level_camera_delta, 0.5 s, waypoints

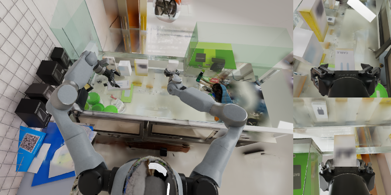R 203 947 712, 4 51 86, -100 -5 8, 71. L -185 971 611, 52 85 3, 9 -2 -100, 101. Camera 1038, 1 90 44, 100 -1 0

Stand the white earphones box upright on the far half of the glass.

R500508500500500500494 L500500500500500500501
